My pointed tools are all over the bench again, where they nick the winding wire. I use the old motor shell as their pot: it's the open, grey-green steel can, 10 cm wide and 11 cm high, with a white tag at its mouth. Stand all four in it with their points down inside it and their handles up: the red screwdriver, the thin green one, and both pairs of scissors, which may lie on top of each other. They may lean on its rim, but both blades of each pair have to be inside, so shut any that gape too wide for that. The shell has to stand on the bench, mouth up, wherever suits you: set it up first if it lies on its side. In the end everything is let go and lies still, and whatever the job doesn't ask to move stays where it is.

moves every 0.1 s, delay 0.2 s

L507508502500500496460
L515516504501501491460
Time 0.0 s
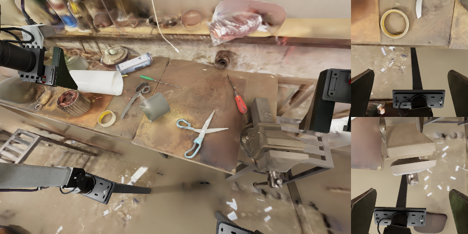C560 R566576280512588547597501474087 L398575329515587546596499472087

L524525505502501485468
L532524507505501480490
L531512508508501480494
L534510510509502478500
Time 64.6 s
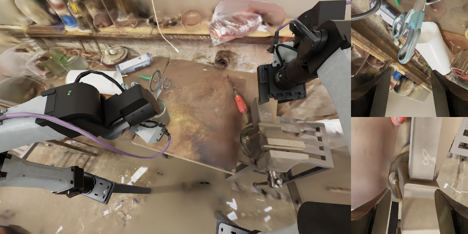C560 R559605319507591542600495495052 L447591318499575566442553439048

R499523545505494492500 L488474494488497480500
R499524545505494492500 L487474494489498480500
R499524544504494492500 L488474493489498480500
R498525544504493492500 L489473493489498479500
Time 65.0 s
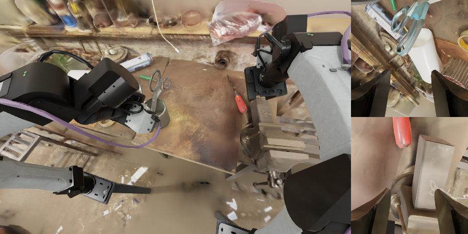C560 R557613328508590542600492500052 L445586319507579561452556433048

R497527544504493492500 L490472492489499478500
R497527541504493493500 L490473491490499478500
R496528541504493493500 L490472490490499477500
R496529541505494492500 L491470489489499476500
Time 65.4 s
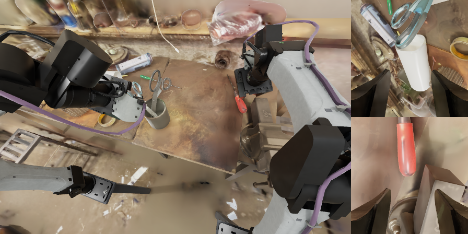C560 R555624340508590543599488507052 L440579320519582554465557426048

R497525537505494493500 L493472490490500478500
R500515527504496494500 L493469488490500476500
R503505518504497495500 L492468486489500473500
R505498513504499495500 L490463485489499470500
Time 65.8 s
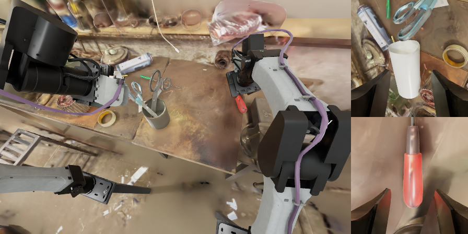C560 R552633347508589544598485511052 L437574321528582550477557421048

R505497511503499496500 L491460484489499468500
R504498510503499496500 L494459481490500468500
R504499509503499496500 L497461480490502469500
R503502507501499497500 L502469479492504475500
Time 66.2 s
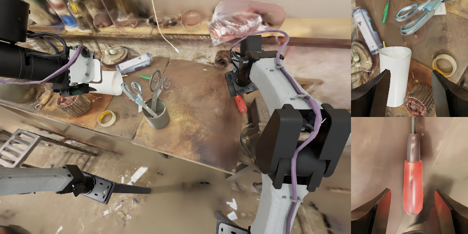C560 R553633349509588546598484512052 L431566322542578546496553415048

R501503504 L504471479493504477500
R500504502 L504472479494504478500
R499503500 L502471482495503479500
L503472482497503480500
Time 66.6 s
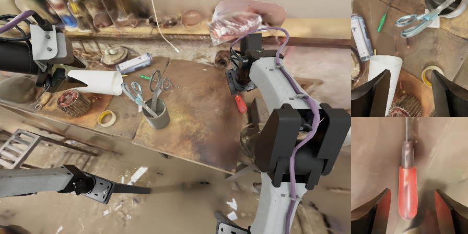C560 R554633351511587548597481512052 L429561321555572542509546411048

L505475482498504484500
L505476482498504485500
L504475483499504485500
L503475484499503484500
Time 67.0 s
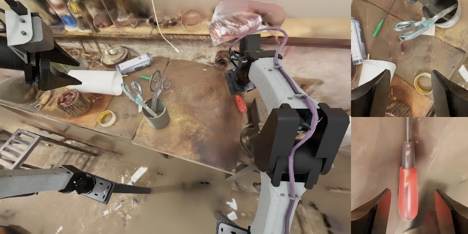C560 R553633351511587548597481513052 L428557320562567541516540410048

L503476485498503484500
L504477484499504486500
L506479484501505489500
L507482484501505491500
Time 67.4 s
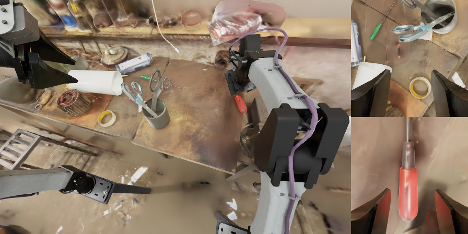C560 R553633351511587547597481513052 L426555320566564540521536409048

L507484485501505492500
L506484486502505492500
L506483487502505492500
L505485488502504493500
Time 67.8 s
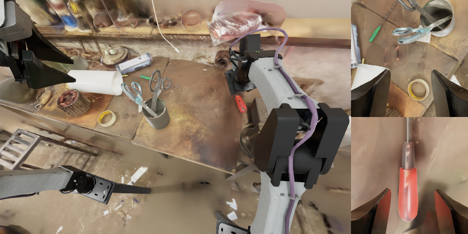C560 R554633351511587548597481513052 L427554319568562539521535409048

L504488490502503495500
L503494493501502497500
L502498497
hold
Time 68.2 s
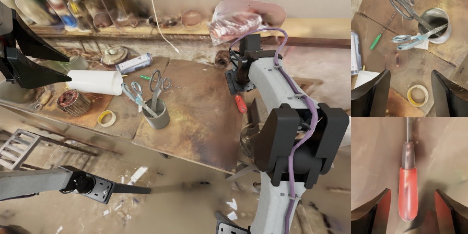C560 R554633351511587548597481513052 L428550316572558539520536409048

L500502502
L500502502
L500502502
L500502502
L500502502
L500502502
L500501502
L500502502
L500502502
L500501502
L500501502
L500501502
L500501502
L499501502
L499501502
hold
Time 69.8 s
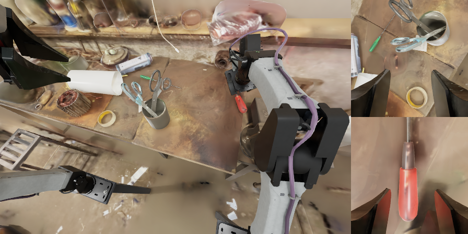C560 R554633351511587548597481513052 L428550316573557538520536409048

hold
R501506498495501499500
R503512497491502499500
R504520495489503498500
R504525489489503498500
R503525486490503498500
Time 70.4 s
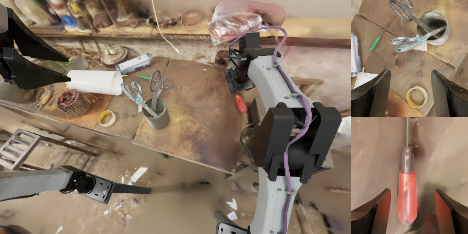C560 R554635353511589545597481513052 L428550316573557538520536409048

R503519489492502498500
R503512493495502498500
R503510495497502498500
R503508496498502498500
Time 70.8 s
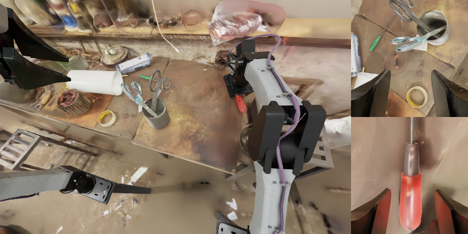C560 R554641351512592538597482513052 L428550316573557538520536409048

R503509497
R502512497
R502515497
R502515497
R502514497
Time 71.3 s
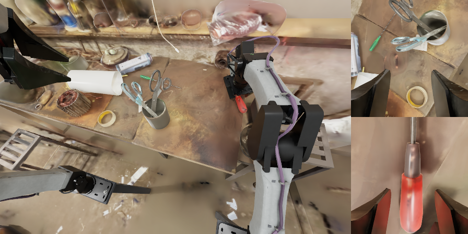C560 R554643350512592536597482513052 L428550316573557538520536409048

R503511499
R503510499
R503509500
R503509499
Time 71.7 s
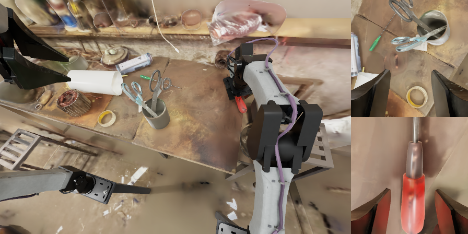C560 R554644350512593535597482513052 L428550316573557538520536409048

R502507499
R501504500
hold
hold
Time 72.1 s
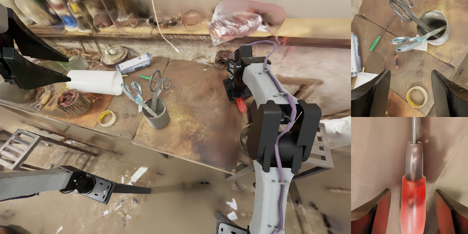C560 R555646349514593535597481512052 L428550316573557538520536409048

hold
hold
hold
R500500499499500500460
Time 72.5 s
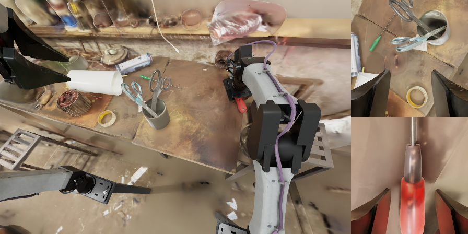C560 R555646350514592536597480512052 L428550316573557538520536409048

R500500499499500500460
R500500499500500500464
R500500499500500501473
R500500499500500500473
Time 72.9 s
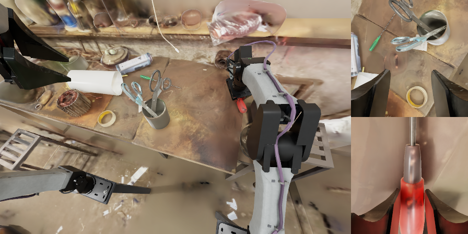C560 R555646350515592535597480512028 L428550316573557538520536409048

R499500499500500500473
R500493499
R500486499
R492477495499500502490
R484468491498500503490
R470467487498500508490
R459470485499501513490
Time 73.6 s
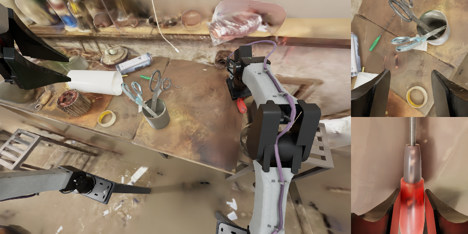C560 R554645349514593533597481512028 L428550316573557538520536409048

R458471484500502515490
R457470486502503520490
R456469488503504525490
R456469493504504528490
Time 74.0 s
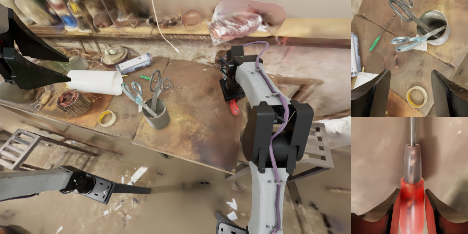C560 R544645346508595530599488511028 L428550316573557538520536409048

R454469498505505530490
R454469503505505531490
R453469507506505532490
R452468510506505532490
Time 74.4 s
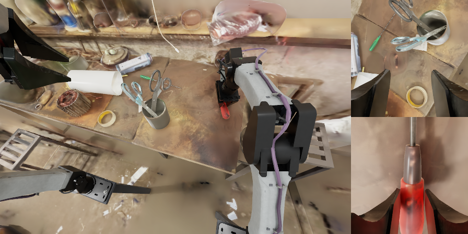C560 R534645343489595528599510504028 L428550316573557538520536409048

R452469511506506532490
R450467510505506532490
R448468509504506532490
R446462505502507532490
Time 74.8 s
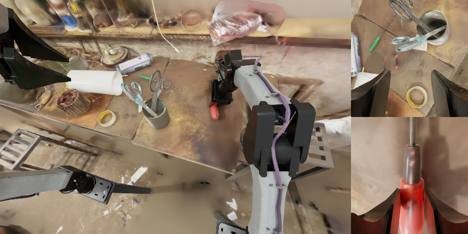C560 R523645344468590529594535496028 L428550316573557538520536409048

R445457500500507532490
R447449494496507531490
R449440489494507530490
R453431484491507528490
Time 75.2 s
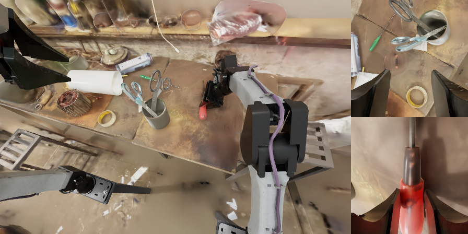C560 R509645344449581530580557483028 L428550316573557538520536409048

R466436487495505522490
R468432484494505522490
R470427478490505522490
R476435482493503519490
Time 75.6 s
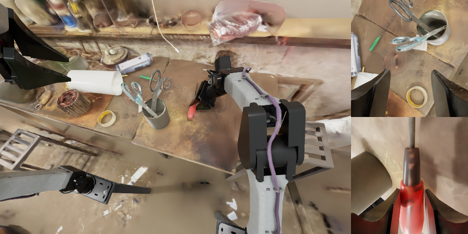C560 R499637341439574527568567470028 L428550316573557538520536409048

R474429477491503520490
R474423472489504521490
R479431475491503518490
R478426471489503519490
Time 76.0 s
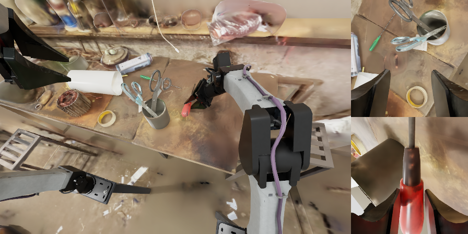C560 R494630338433570524558570460028 L428550316573557538520536409048

R479423467487504521490
R483434471489502518490
R483428467487502520490
R484422464486503521490
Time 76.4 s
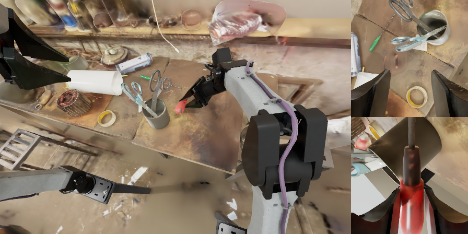C560 R490618333427565521547570447028 L428550316573557538520536409048

R486431468489502518490
R486425463487502519490
R486421461485502521490
R488433465487500518490
